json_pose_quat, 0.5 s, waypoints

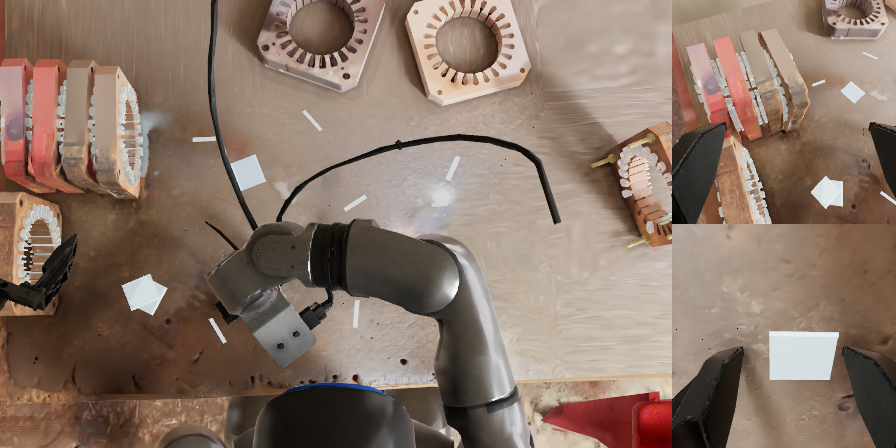R 181 92 12, -1 -1 -100, -60 80 0, 55. L 228 279 228, 73 -29 -61, -35 -94 3, 82. Camera 155 16 863, 12 -2 -99, 0 -100 2
{"right": {"position": [0.181, 0.092, 0.012], "rotation": [0.007, 0.315, -0.949, 0.004], "gripper": 0.055}, "left": {"position": [0.228, 0.279, 0.228], "rotation": [0.091, 0.885, -0.154, 0.431], "gripper": 0.082}}

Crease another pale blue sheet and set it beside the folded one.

{"right": {"position": [0.181, 0.098, 0.012], "rotation": [0.004, 0.310, -0.951, 0.006], "gripper": 0.047}}
